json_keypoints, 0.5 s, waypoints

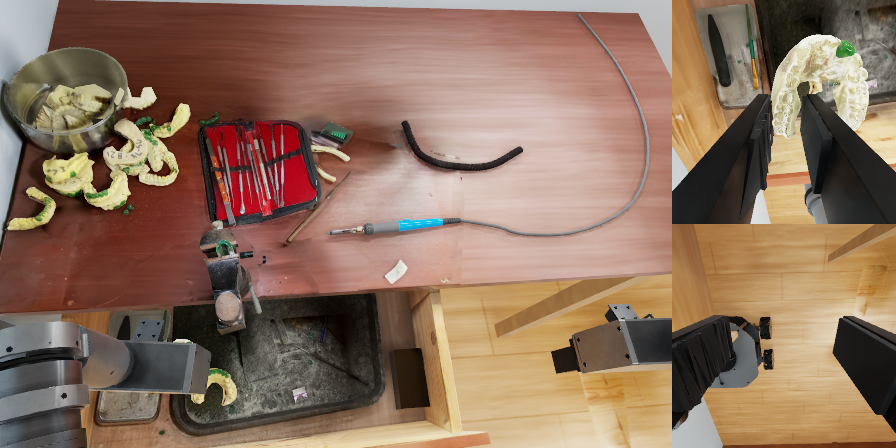R 347 -457 56, 1 0 -100, -3 -100 0, 72. L 370 98 31, 4 0 -100, -11 -99 0, 19. Camera 298 -62 623, 41 -11 -90, -8 -99 9
{"right": {"points": [345.5, -456.8, 176.1, 348.4, -411.3, 55.9, 345.5, -503.2, 56.2]}, "left": {"points": [364.6, 98.4, 151.1, 367.4, 78.6, 31.2, 371.7, 117.5, 31.3]}}

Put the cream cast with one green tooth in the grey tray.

{"left": {"points": [337.6, 10.0, 55.9, 343.5, -7.1, -63.9, 340.9, 27.4, -64.0]}}
